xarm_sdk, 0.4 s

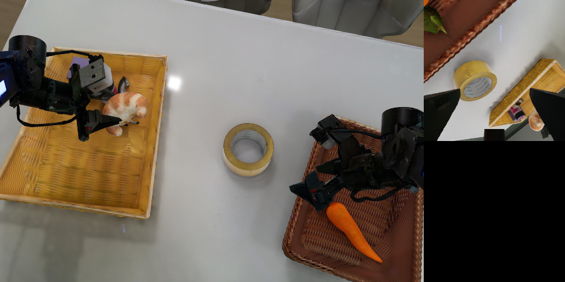R 353 -193 166, 10 60 -79, -57 68 45, 83. L 484 180 145, 13 -74 -66, 95 29 -14, 51. Camera 147 -26 895, 35 2 -94, 5 -100 0
right.set_servo_cartesian([352.7, -192.6, 165.6, 150.3, 24.5, -153.3])
right.set_gripper_position(843)
left.set_servo_cartesian([483.8, 180.2, 145.3, -167.9, 47.6, 116.2])
left.set_gripper_position(519)

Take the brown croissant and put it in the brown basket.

right.set_servo_cartesian([371.2, -165.5, 172.4, 139.1, 30.9, -159.6])
right.set_gripper_position(846)
left.set_servo_cartesian([471.3, 134.3, 153.2, -151.9, 53.2, 133.6])
left.set_gripper_position(329)
